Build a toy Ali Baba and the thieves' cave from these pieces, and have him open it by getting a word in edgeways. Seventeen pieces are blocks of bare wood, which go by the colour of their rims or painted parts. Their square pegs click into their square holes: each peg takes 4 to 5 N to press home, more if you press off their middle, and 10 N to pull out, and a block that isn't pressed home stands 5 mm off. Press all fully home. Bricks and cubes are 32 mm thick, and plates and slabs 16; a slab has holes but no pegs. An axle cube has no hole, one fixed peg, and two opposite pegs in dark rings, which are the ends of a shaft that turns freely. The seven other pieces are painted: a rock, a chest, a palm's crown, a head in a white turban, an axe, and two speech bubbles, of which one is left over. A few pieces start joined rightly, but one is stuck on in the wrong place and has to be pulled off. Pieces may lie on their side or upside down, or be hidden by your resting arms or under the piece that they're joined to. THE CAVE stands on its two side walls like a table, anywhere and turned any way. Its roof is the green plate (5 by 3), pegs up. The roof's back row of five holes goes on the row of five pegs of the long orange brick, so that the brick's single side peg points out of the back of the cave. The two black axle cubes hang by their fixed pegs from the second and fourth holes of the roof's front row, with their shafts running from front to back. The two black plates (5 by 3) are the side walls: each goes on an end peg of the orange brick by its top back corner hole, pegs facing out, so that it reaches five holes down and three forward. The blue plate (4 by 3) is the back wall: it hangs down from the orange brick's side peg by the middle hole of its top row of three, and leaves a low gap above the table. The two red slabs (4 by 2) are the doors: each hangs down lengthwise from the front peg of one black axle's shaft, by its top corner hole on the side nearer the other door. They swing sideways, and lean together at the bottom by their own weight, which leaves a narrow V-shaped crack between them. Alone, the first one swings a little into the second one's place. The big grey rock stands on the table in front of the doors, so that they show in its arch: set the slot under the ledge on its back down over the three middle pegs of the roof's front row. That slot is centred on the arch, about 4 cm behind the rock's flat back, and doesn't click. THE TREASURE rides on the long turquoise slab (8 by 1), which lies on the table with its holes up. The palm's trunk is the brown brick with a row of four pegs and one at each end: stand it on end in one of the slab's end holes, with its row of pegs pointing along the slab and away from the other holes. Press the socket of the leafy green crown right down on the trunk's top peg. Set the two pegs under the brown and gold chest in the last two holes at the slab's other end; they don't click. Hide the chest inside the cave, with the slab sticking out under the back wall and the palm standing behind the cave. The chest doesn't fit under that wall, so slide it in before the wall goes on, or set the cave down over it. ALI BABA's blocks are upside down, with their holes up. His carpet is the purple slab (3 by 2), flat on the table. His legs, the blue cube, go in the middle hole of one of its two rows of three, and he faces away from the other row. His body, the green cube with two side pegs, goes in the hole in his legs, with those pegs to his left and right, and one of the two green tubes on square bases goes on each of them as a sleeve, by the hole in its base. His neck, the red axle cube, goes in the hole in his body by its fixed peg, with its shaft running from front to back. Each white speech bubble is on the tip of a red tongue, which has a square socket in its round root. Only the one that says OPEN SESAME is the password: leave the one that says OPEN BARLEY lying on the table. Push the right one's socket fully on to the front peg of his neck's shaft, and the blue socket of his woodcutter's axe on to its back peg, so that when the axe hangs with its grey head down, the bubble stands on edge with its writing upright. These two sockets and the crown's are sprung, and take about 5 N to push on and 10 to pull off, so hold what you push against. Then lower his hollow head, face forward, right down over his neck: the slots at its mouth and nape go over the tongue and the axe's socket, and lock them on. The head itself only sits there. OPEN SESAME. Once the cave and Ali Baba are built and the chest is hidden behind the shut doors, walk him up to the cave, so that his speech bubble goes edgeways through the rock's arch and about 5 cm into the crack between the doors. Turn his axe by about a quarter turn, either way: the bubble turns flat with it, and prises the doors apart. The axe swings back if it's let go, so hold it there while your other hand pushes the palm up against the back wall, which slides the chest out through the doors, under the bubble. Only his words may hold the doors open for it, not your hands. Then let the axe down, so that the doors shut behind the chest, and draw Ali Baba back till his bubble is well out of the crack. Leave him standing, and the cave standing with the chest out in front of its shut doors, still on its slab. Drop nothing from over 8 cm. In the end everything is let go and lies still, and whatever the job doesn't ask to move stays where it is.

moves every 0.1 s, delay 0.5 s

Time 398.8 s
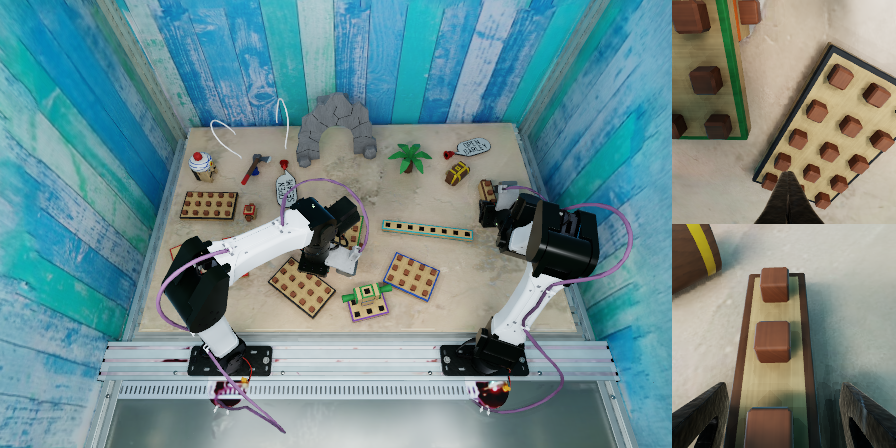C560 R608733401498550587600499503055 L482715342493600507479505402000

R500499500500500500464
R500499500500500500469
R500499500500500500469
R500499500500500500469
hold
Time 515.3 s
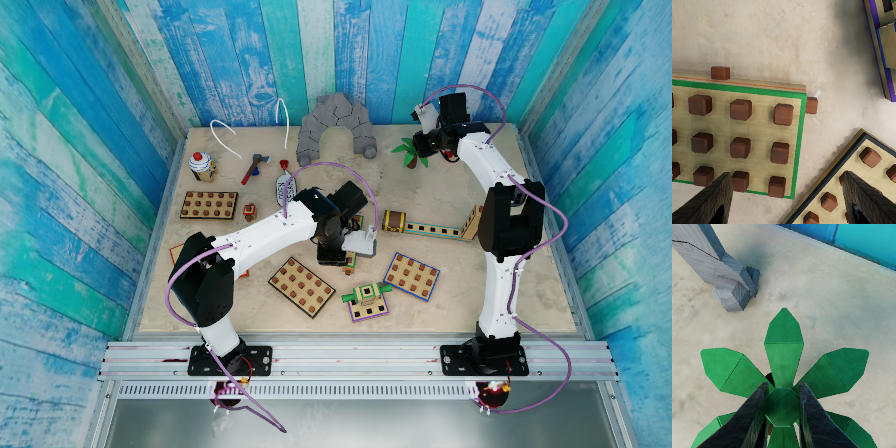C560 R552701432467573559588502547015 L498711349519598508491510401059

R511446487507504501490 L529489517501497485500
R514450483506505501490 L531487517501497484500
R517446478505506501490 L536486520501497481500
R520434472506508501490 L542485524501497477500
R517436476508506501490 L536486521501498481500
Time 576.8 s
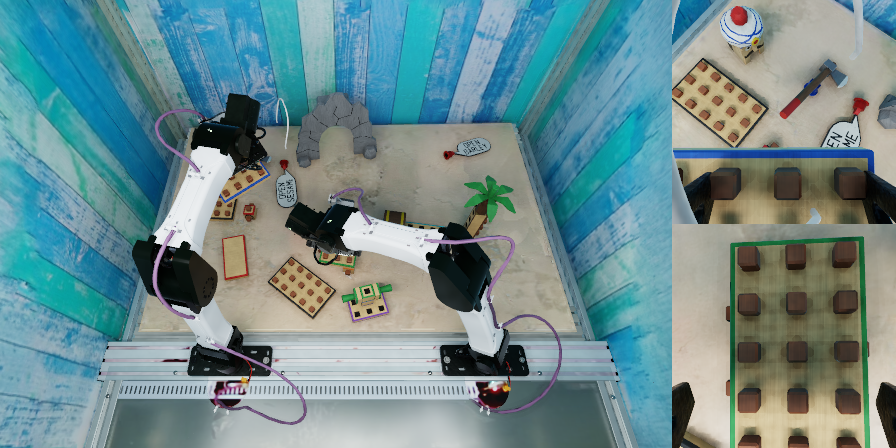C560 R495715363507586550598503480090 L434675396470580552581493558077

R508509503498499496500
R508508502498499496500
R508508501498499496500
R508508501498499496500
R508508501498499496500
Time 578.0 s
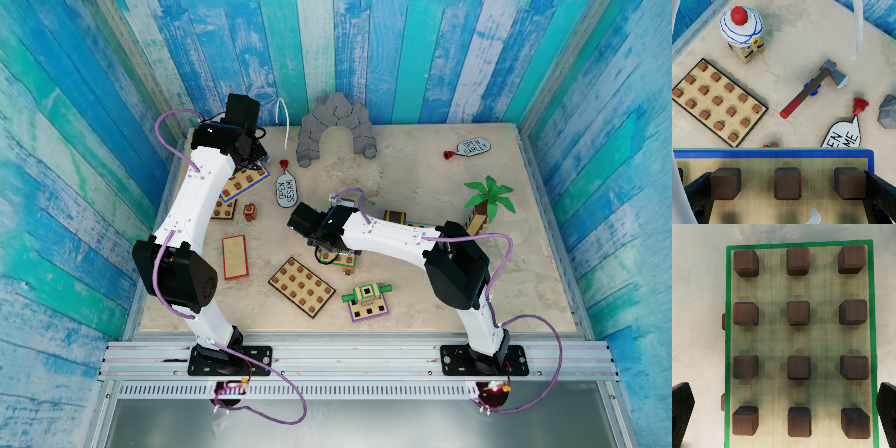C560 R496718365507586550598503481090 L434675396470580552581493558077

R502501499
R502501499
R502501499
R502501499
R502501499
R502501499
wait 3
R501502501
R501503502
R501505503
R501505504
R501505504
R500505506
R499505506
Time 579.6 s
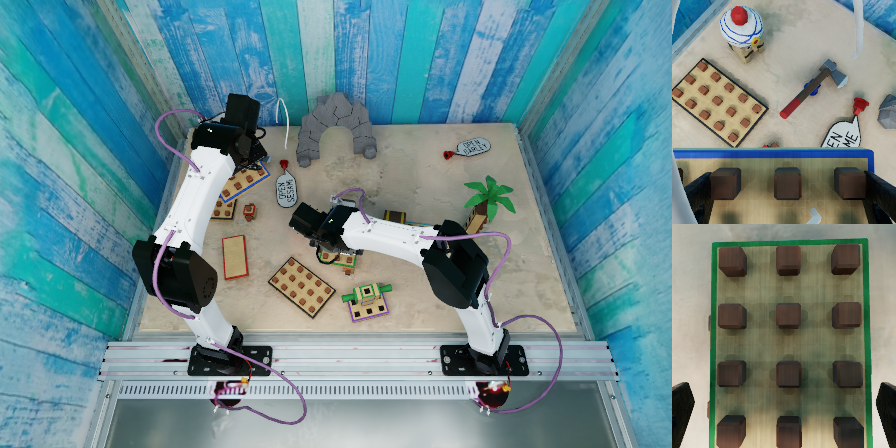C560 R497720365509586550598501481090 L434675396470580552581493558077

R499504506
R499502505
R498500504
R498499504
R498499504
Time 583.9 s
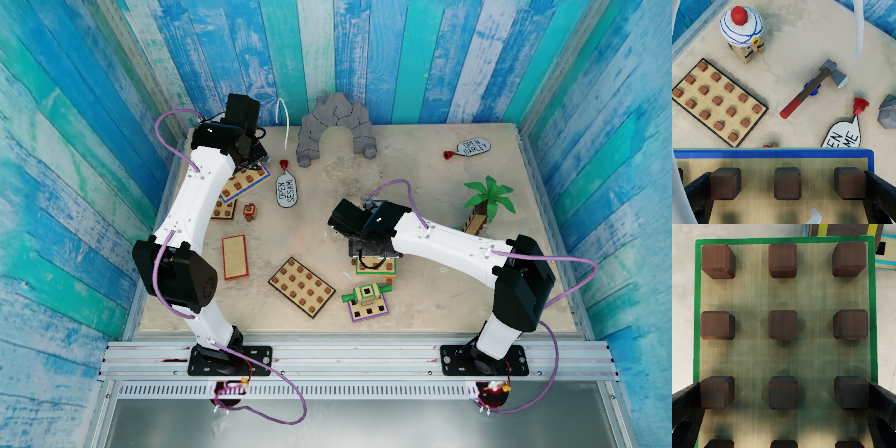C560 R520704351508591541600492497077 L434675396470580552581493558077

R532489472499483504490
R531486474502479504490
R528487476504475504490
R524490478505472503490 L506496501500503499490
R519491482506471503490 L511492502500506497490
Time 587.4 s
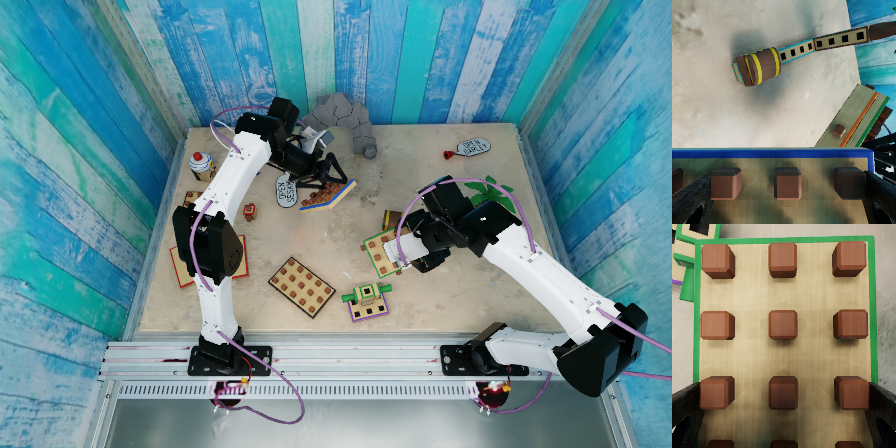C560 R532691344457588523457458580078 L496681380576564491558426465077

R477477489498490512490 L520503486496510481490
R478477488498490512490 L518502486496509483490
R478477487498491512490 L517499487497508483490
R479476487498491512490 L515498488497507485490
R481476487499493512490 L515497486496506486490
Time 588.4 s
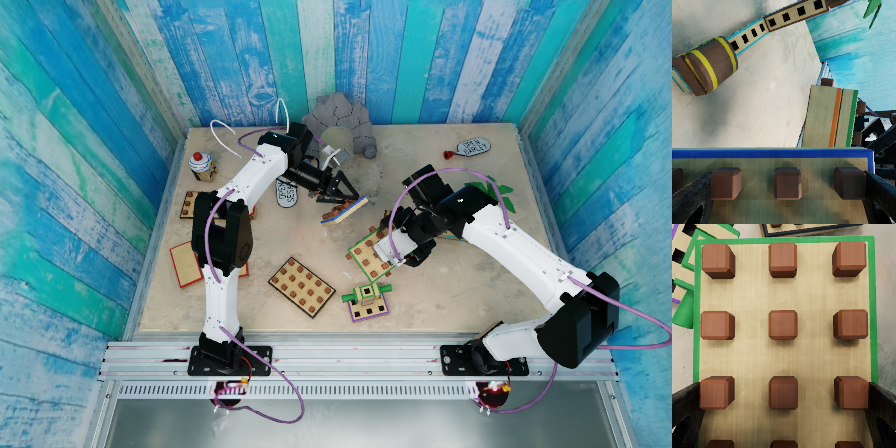C560 R524693345452587508442462572077 L505691376586543474531414458077

R484475489499495511490 L509481488496503489490
R483475489499495511490 L509481487496503489490
R484476489499495511490 L509481487496503489490
R484476489499495511490 L508481487496503490490
R484476488500495511490 L508480487496503490490
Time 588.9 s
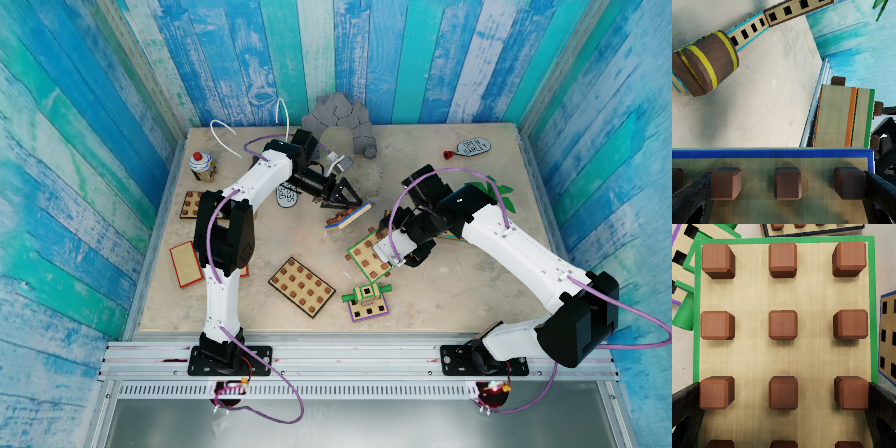C560 R524693345452587508442462572077 L507695375586542473529414458077

R484476489500495511490 L508479487496503490490
R484476489500495511490 L508479487496503490490
R484476489500495511490 L508479487496503490490
R484476489500495511490 L508480487496503490490
R484476489499496511490 L508479487496503490490
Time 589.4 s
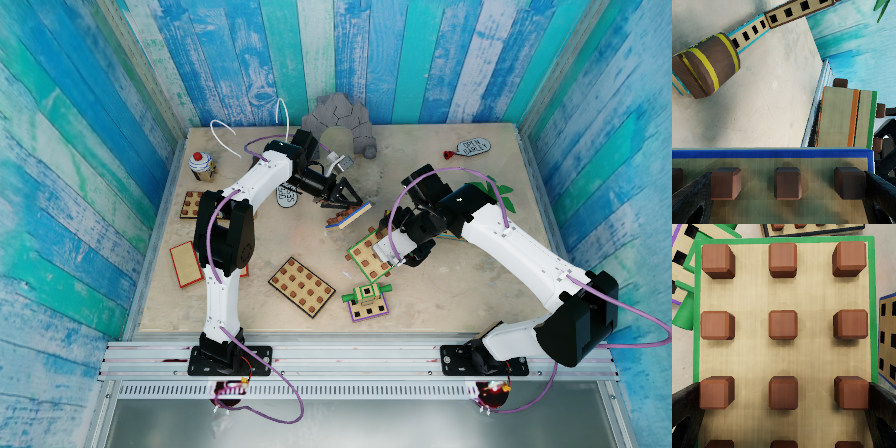C560 R524693345452587507441462571077 L507696375587542473529414458077

R485477489499496511490 L507480487496503490490
R489481491499497509490 L507481488497503490490
R492485492499498508490 L506481489497503491490
R493485492500498507490 L506481489497503491490
R493485492500498507490 L506481489497503491490
R493485493500498507490 L506481490497503491490
R493485493500498507490 L506481490497503491490
R493485492500498507490 L506481490497503491490
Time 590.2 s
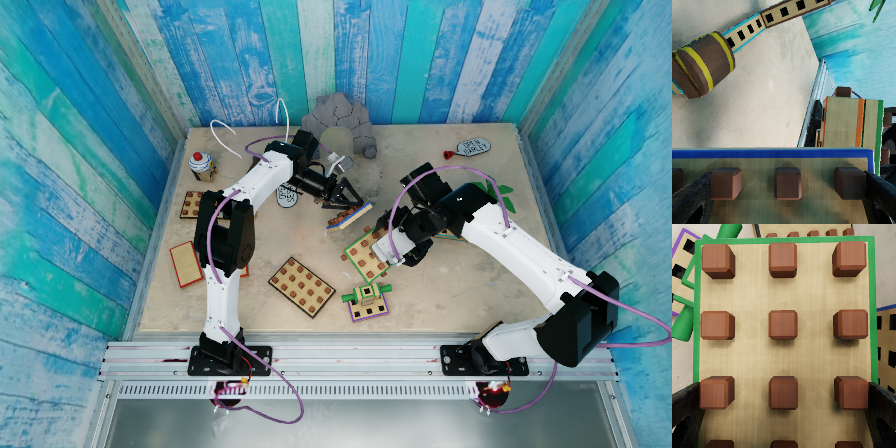C560 R522690344448586506441460570077 L508696375587541472527413459077

R493485493500498507490 L506481490498503491490
R493485493500498507490 L506481490498503491490
R493485493500498507490 L506481490498503491490
R493485493500498507490 L506481490498503491490
R493485493500498507490 L506481490498503491490
R494486494500499506490 L505483491498502492490
R495489495500499504490 L504485493498502493490
R497494497 L502488495499501495490
R499499499 L501491496499501497490
L501493497
L501493497
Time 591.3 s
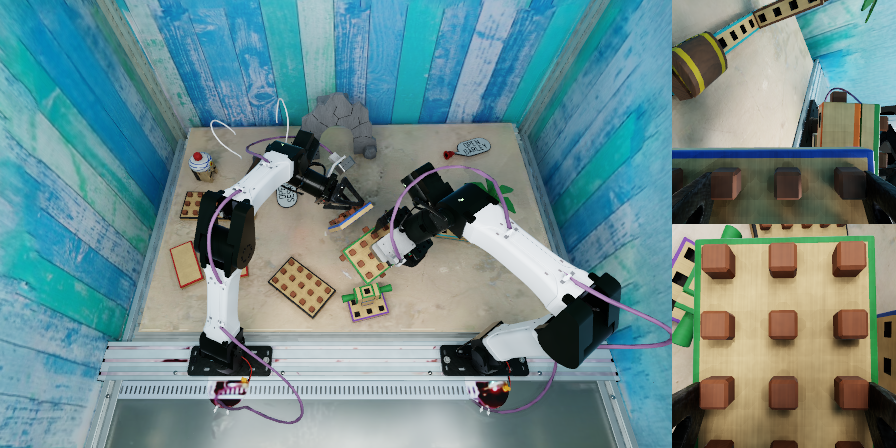C560 R521689343446584505442458570077 L508694374588538471524412459077

L501493498
L500493498
L500493498
L500493498
L500493498
L500493498
L500493498
L500494498
L500495499
L500496499
L500496500
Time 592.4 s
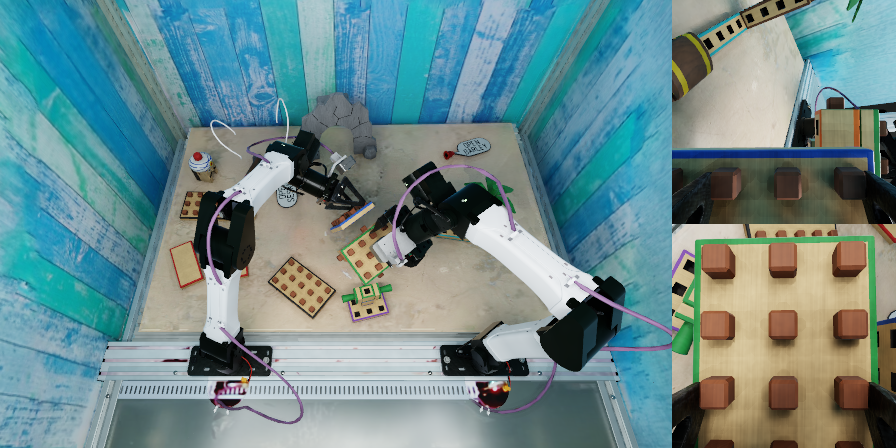C560 R520687342444582505442456569077 L509692373589535470521411460077

L500496500
L500497500
L500497500
L500497500
L500497500
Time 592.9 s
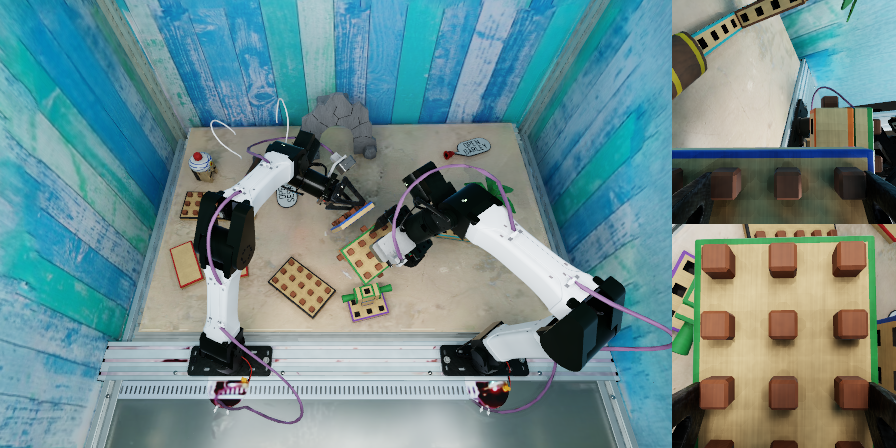C560 R520687342444582505442457569077 L509691372589533469520410460077

L500497500
L500497500
L500498500
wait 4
L501500497
L502501494
L502502492499500500490
L503506491
L504511493
L504512496
L504511498
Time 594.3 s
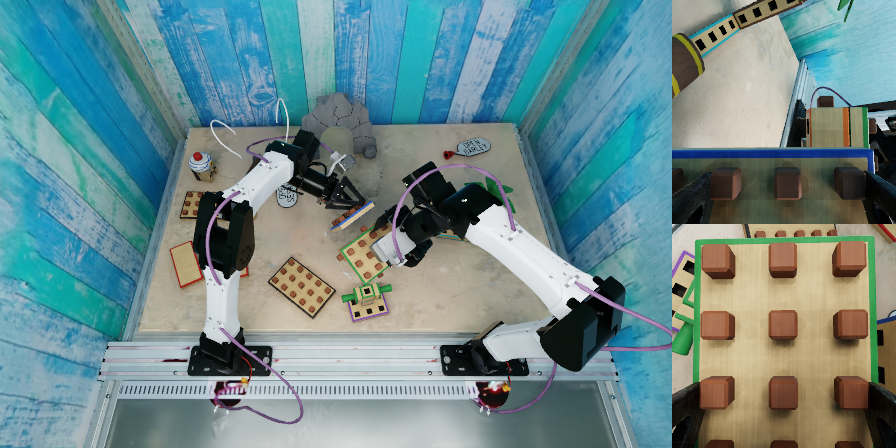C560 R520687342444582505442457569077 L509690372589533469519411459077

L504510499
L503509499
L502508500
L502508501
L501508501
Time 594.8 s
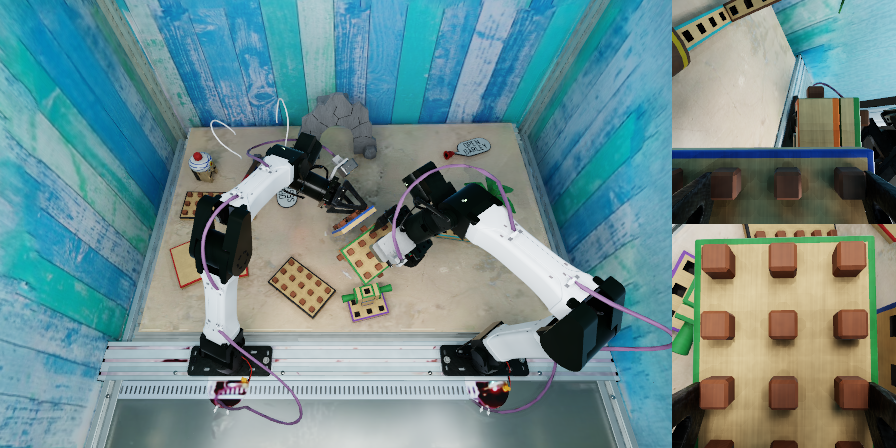C560 R520687342444582505442457569077 L510690368589533468519410460077

L501508501
L501508501
L501508500
L501508500
L501508500
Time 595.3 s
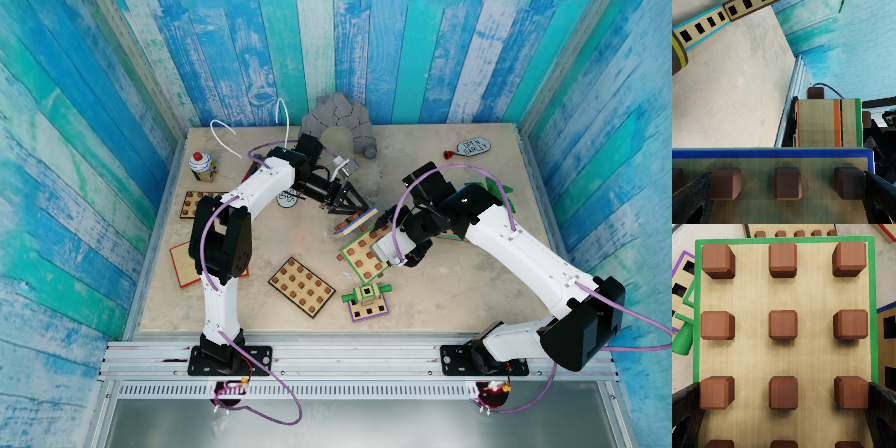C560 R520687342444582505442457569077 L511690368589533468519410460077

L500509500
L500509500
L500507501
L501506502
L501506501
L501506501
L501506501
L500506501
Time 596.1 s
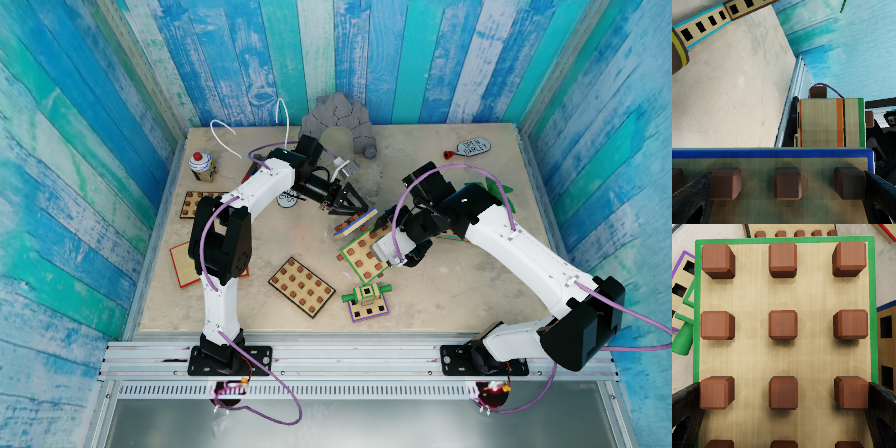C560 R520687342444582505442457569077 L511691368589533468519410460077

L500506501
L500506501
L500506501
L500506501
L500506501
L500505501
L500503501
L500503501
L500502500
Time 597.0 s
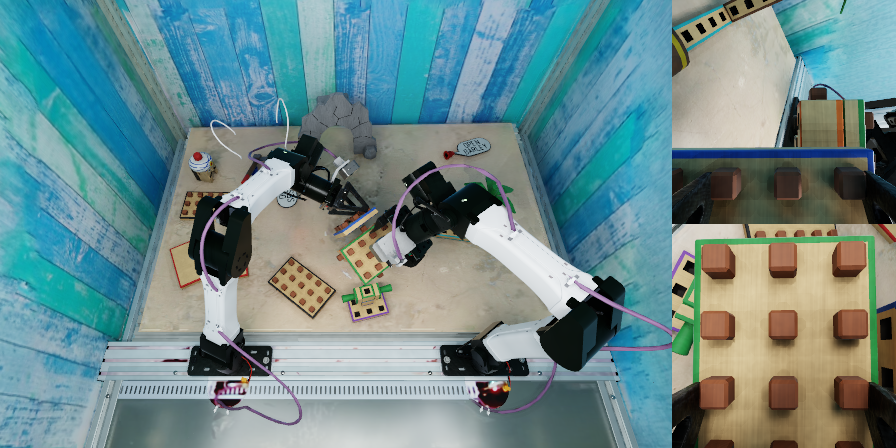C560 R520687342444582505442457569077 L511691368589533469519410460077

L500502500
L500502500
L500502500
hold
L500502500
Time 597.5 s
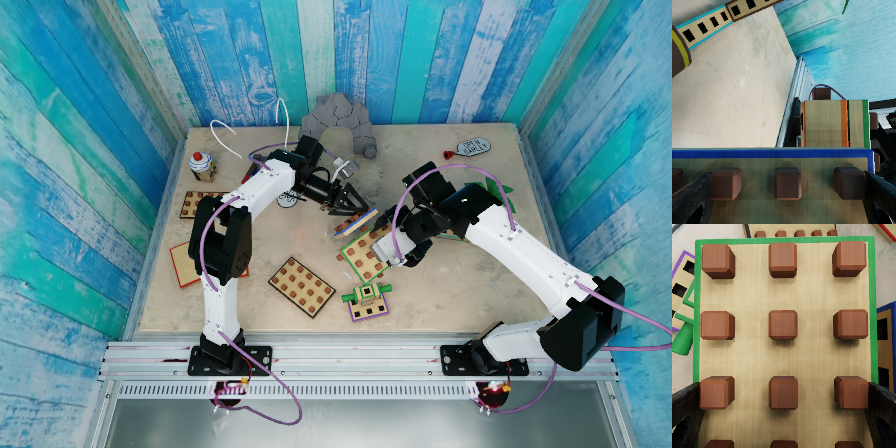C560 R520687342444582505442457569077 L511692368589533469519410460077

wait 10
L500502500
L501503500
L501503500
L501503500
L501502500
L500502500
hold
hold
hold
hold
L500501501
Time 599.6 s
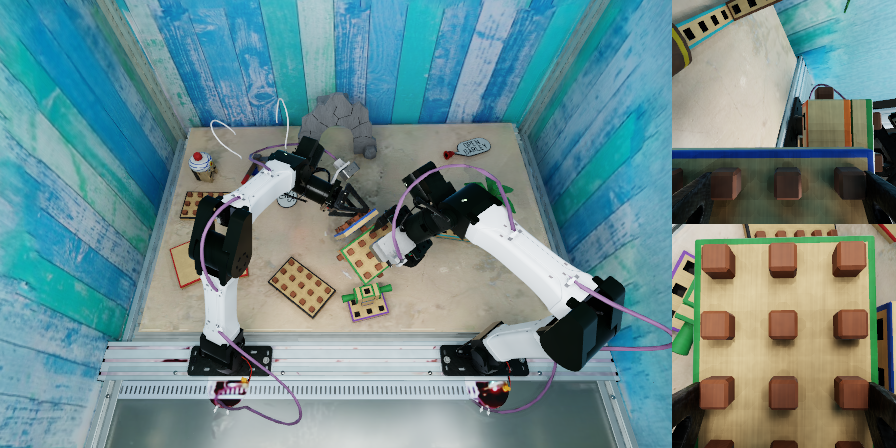C560 R520687342444582505442457569077 L511692368589533468519410461077

L501501502
L500501501
L500500501
L500501501
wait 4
R499499501501500501490
R498499502
R498498503
R497498503502500502490
R497497504503500502490
R496496505503500502490
R496497505503500502490
R496497505503500502490
R497497505503500502490
R497497504503500502490
R497497504503500502490
R497497504502500502490
R497497504502500502490
R497497504502500502490
R497497503502500502490
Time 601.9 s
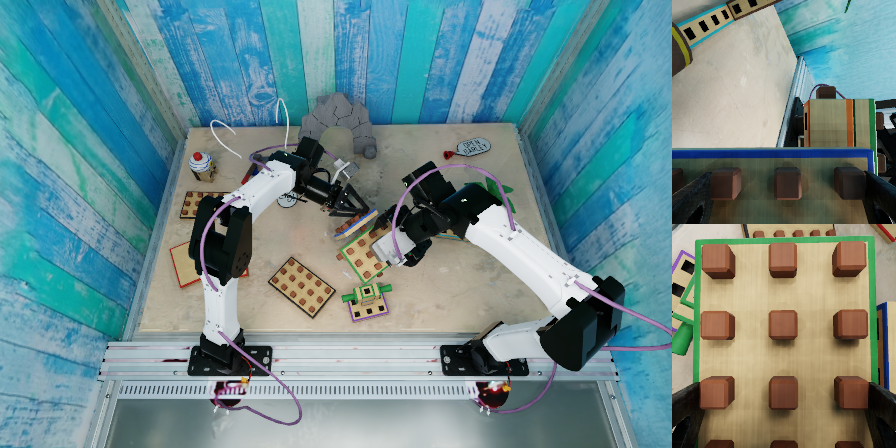C560 R520687342443582505442456569077 L511693368589533469519410461077

R497497503502500502490
R497498503
R497498503
R497498503
R497498503
R498498503
R498498503
R495495506504500503490 L501502498
R493491509506500504490 L502503496501500502490
R491488512508500506490 L503505494
R490485514509500507490 L503506492502500504490
R487481517511499508490 L504507489503500504490
R485477520513499510490 L504508487503500505490
R483474523515499511490 L505509486502501506490
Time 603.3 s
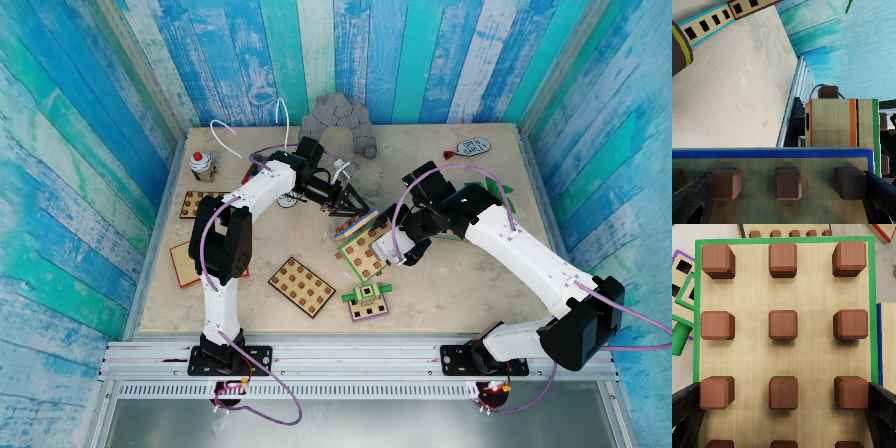C560 R519686343442581506443454568077 L512692368589533469520410461077

R480469526518499513490 L506510484501502506490
R479466528519498514490 L506511483500502506490
R477463530521498515490 L507512482500502506490
R476461531522498516490 L507513481499503506490
R474459533523498517490 L508514480498503506490
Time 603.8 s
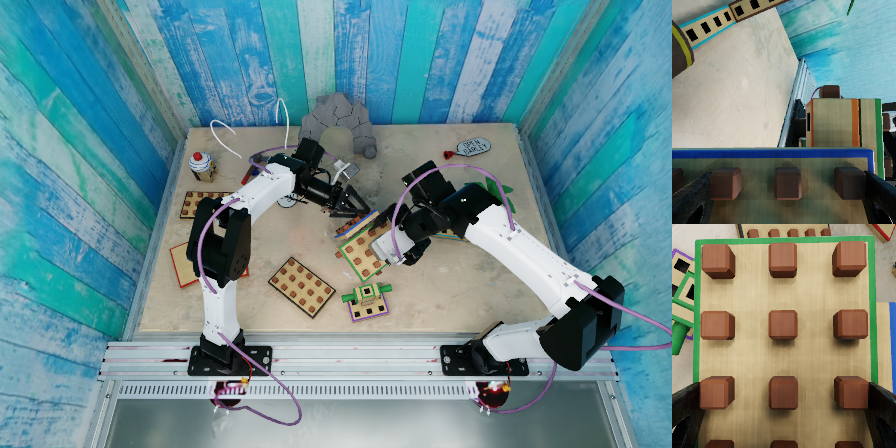C560 R519686343443582506443455569077 L512693367589534470521410460077

R474456535524498517490 L508515479498503507490
R473454536525498518490 L508516478498504507490
R471452537526498519490 L509516477498504507490
R471452537526498519490 L508515478498504507490
R471452537526498519490 L508515478497504507490
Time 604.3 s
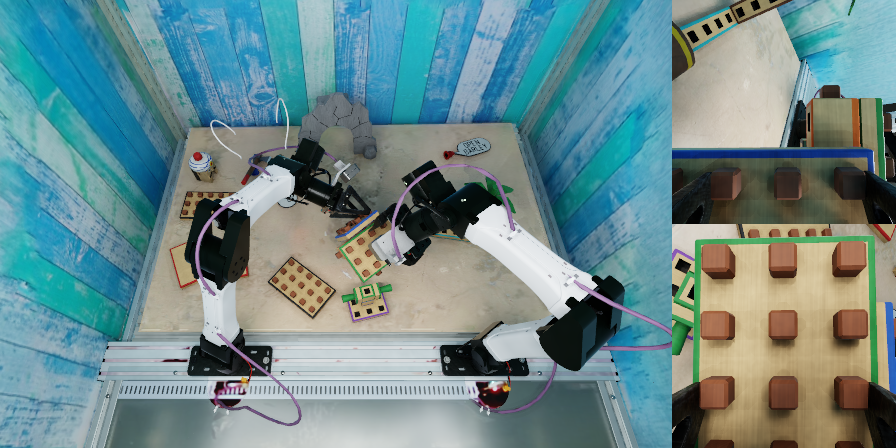C560 R519686343443582506443455569077 L512693367590534471521411460077

R471452538526498519490 L506514480497503507490
R471452538526498519490 L506514480498503507490
R471452538526498519490 L506514480498503506490
R471452537526498519490 L506514480498503507490
R471452537526498519490 L506514480497503507490
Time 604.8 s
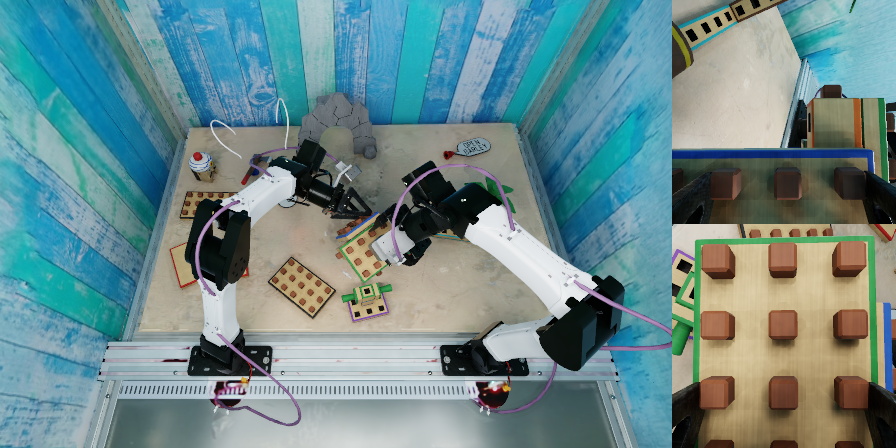C560 R519687343443582506443456569077 L513694367589534471521411459077

R471452537527498519490 L506514480498504507490
R471452538526498519490 L507514480498504507490
R471452538526498519490 L506514480498504507490
R472452538526498519490 L506514480498504507490
R471452537526498519490 L506514480498504507490
R476460531523498516490 L505512483498503506490
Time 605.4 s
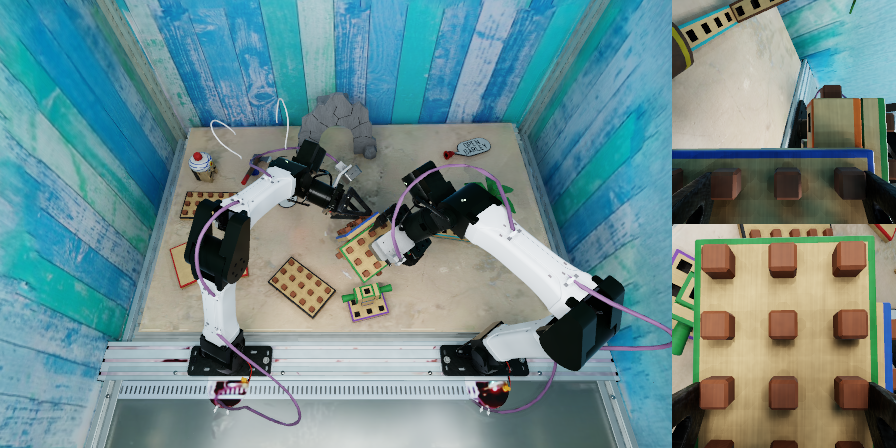C560 R519687343443582506443456569077 L513694367589534471521411459077

R480467525519498513490 L504510486498502505490
R485473521515499511490 L503508489498502504490
R488479517512499509490 L503506491499502503490
R489481515511499508490 L502506492499502503490
R491485511509499506490 L502505493
R493488509507499505490 L502504495499501502490
R495490507506500504490 L501503496
R496492505505500503490 L501502497
R497494503504500503490 L501502497499501501490
R499496502503500502490 L500501498
R501498501501500501490 L500501499
R501500500 L500500500
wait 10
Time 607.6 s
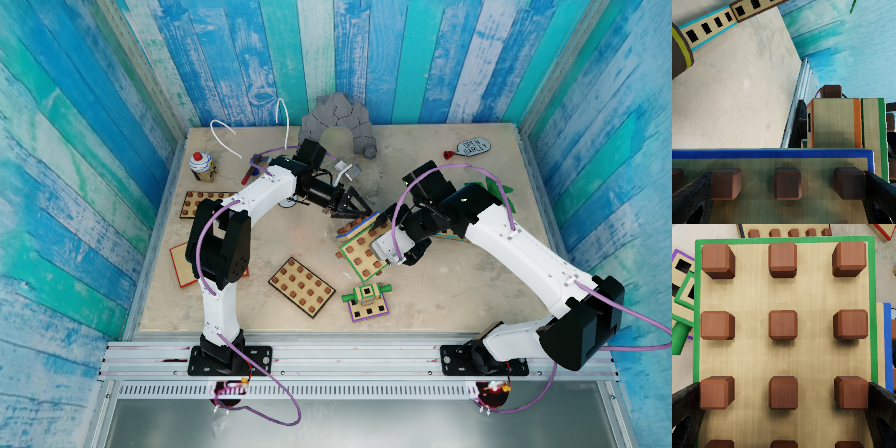C560 R519686343443582506443455569077 L513693367589534471521411459077

hold
L500500499499499499514
L500500499499499499506
L500500499499500499505
hold
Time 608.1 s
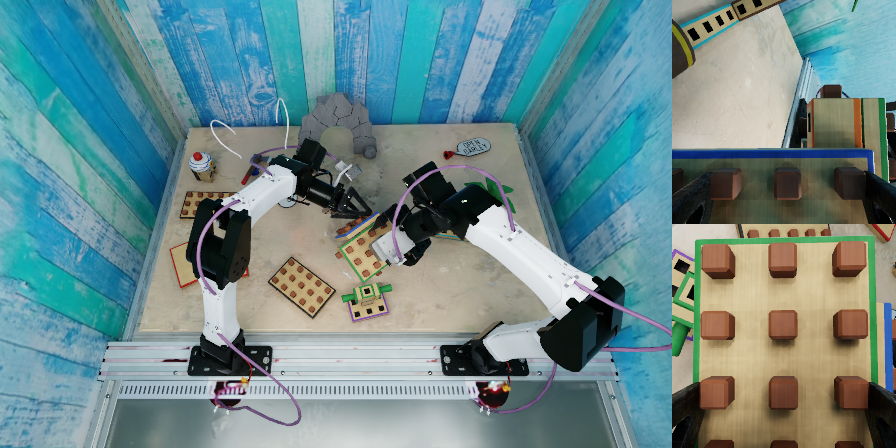C560 R519687343442581506443455569077 L513694367589535471521411459077

hold
hold
hold
hold
hold
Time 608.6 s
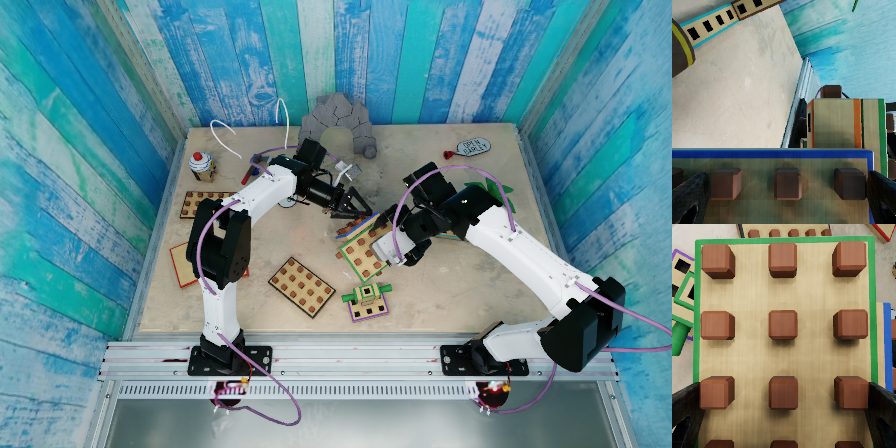C560 R519687343442581506443454569077 L513694367589535471522411460083

hold
hold
L500502499
L500502499
L500502500
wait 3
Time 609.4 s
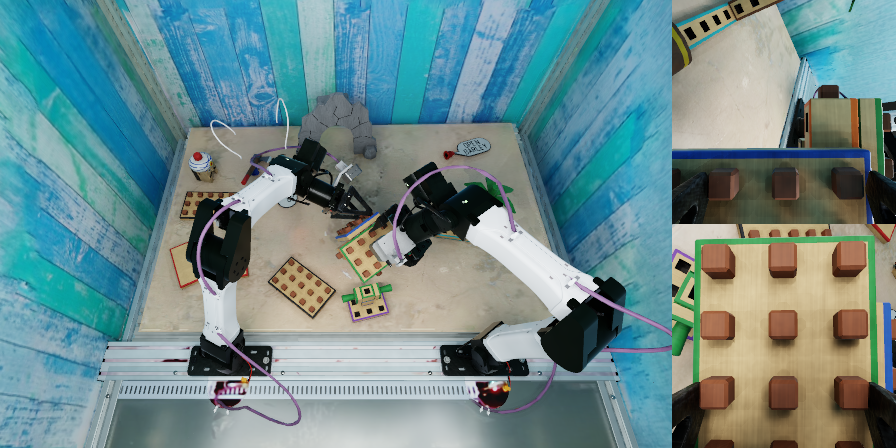C560 R520687343442581506443455569077 L513693366589534470521411460083

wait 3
L490498503
L481494506
L472490509
L465485513
L468480509499498503500
L474477500496497506500
L479473491493494511500
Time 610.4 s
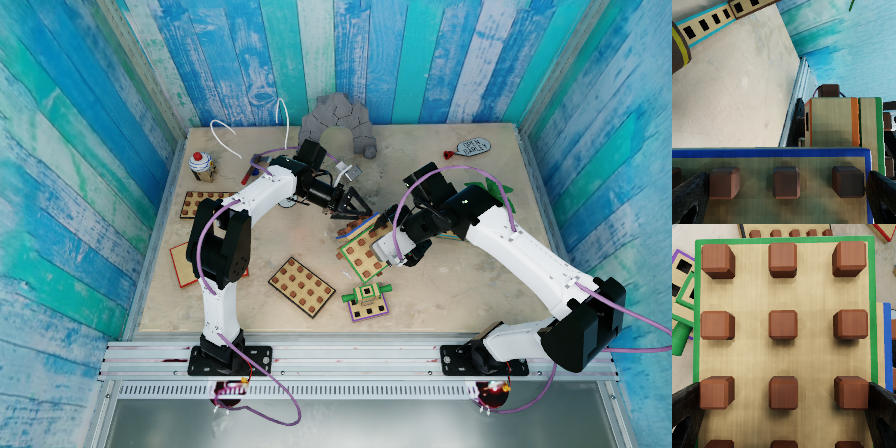C560 R520687343442581506443455569077 L512693366589534470520411460083

L480467489492491515500
R507500493500501498490 L476462488491487519507
R514502486500502497490 L474458487492485521507
R523506476499503495490 L471465488491482522505
R532515469497504491490 L468474489489480524500
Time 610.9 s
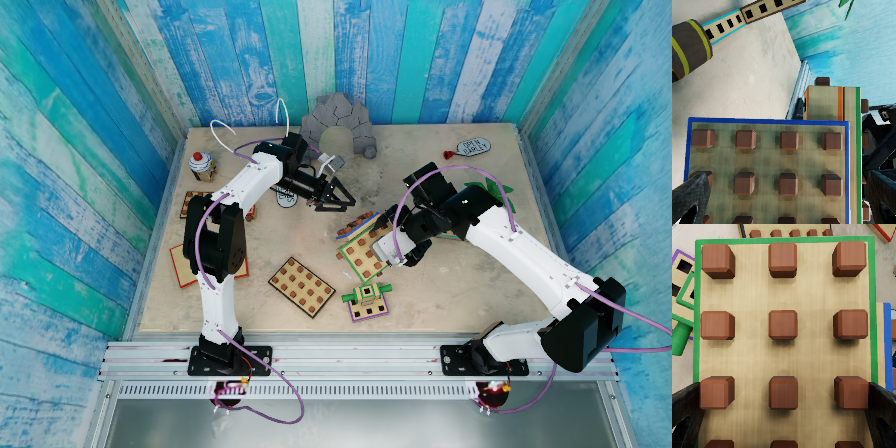C560 R520687343442582506443455569077 L503690370589535472524410464083

R533522469495505489490 L466484491488479524500
R531524473494505488490 L465489492488478524500
R525523479495505489490 L465494493489478524500
R521521483495504490490 L464497492490477524500
R515519488495504492490 L463503492490477524500
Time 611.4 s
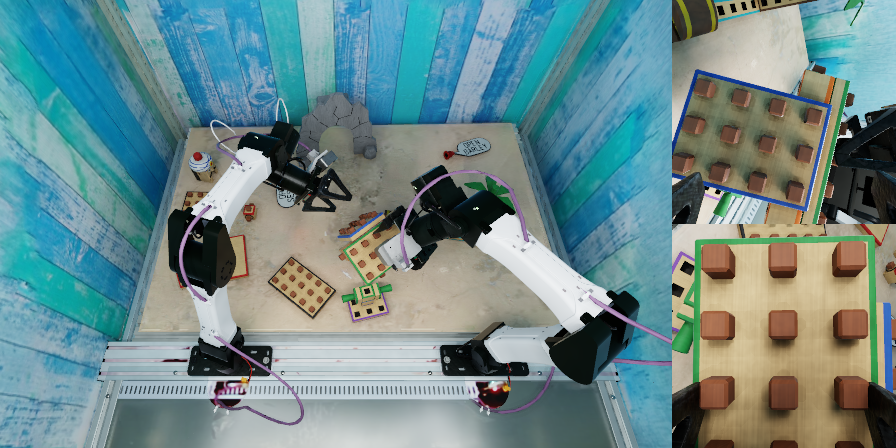C560 R523684339441580509444451567077 L498679366585547478543412479089

R510517491495503493490 L461509492489476524500
R507515494495503494490 L460517492488476524500
R506514495496503494490 L460521492488476524500
R506514495496503494490 L459525492488476524500
R506514495496502494490 L459526492489477524500
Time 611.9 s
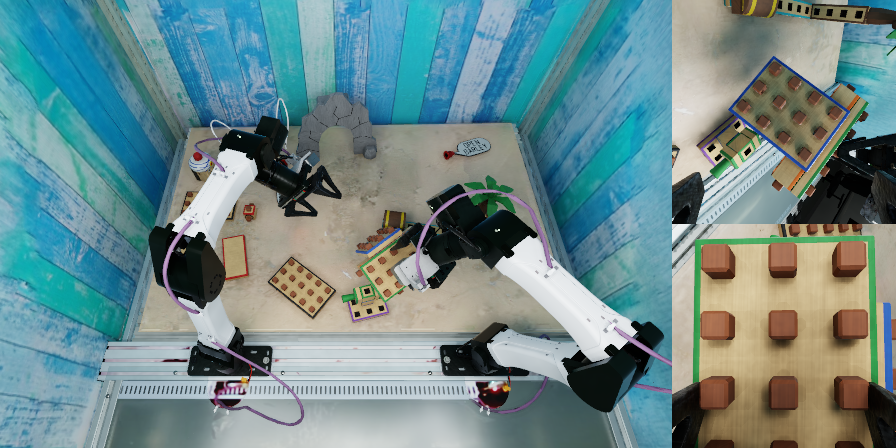C560 R531687331446584510443455569077 L489677363575565489566425506089

R506514496495502495490 L458528492490477524500
R506514495495502495490 L458530493490477524500
R506514495495502495490 L458532492491478523500
R506514495495502495490 L459533493492479523500
R506514495495502495490 L466523497497484519500
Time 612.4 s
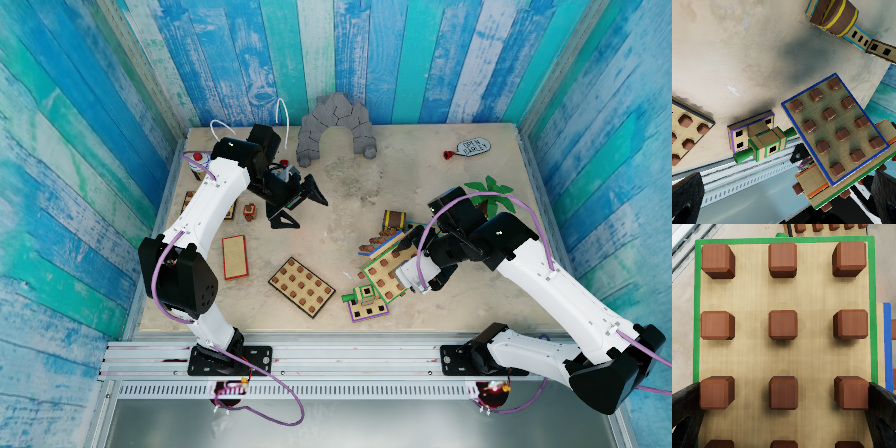C560 R532687330447584510443456569077 L479686360561579492576445535089

R506514495495502495490 L468522497498485518500
R506512496496502495490 L468522496498485518500
R504508498497502496490 L470518496499488516500
R502505500499502497490 L471516496499489515500
R501504500 L473514497500490515500
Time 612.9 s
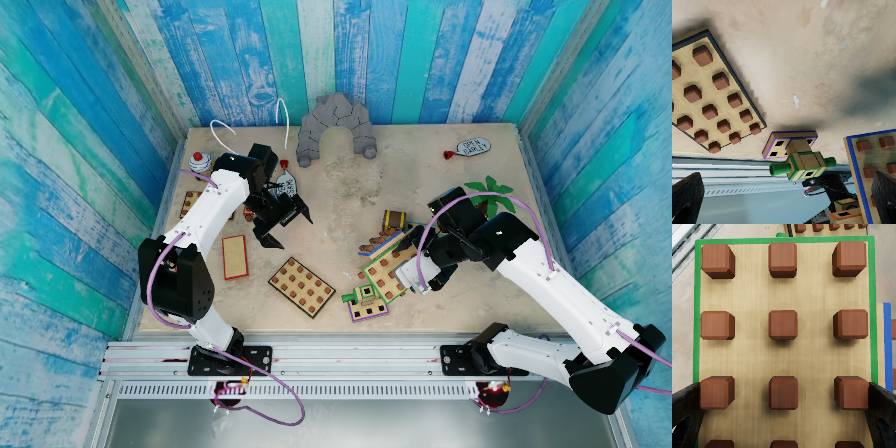C560 R532688330447584510443456569077 L469700355544589487575472560089

R501504500 L473514495499491514500
R500503500 L475511496499492513500
R500503500 L477508497500493512500
R500502500 L478507498501494512500
R500502500 L478506497501495511500
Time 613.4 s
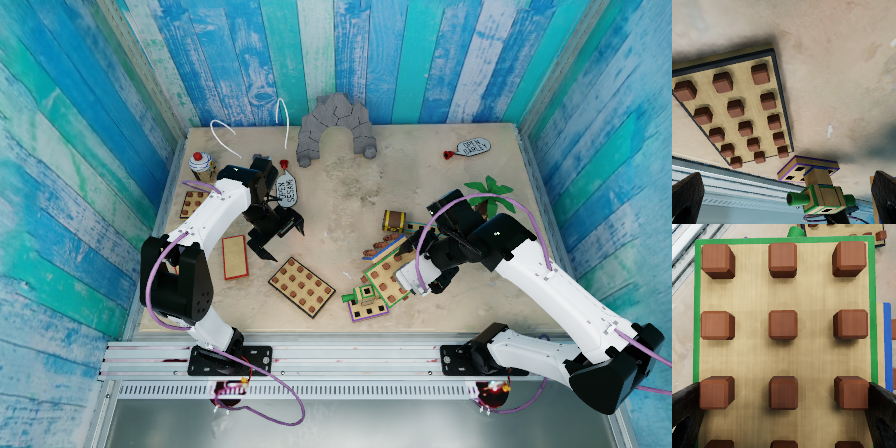C560 R533690329450586509443460571077 L464709351535592484570486570089

R500502500 L480503498501496510500
R500502500 L480502498501496510500
R500502500 L480503498501496510500
R500502500 L480504497501496510500
R500502500 L481503498501497510500
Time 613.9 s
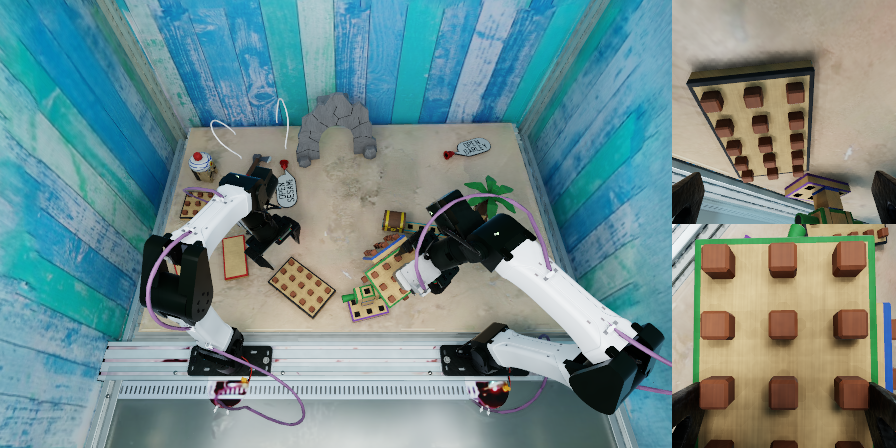C560 R533690329451586509443460572077 L461714349530594482566493574089

R500502500 L482500500502497509500
L483498501503498508500
L483498500502498508500
L483497500502498508500
L483497500502498508500
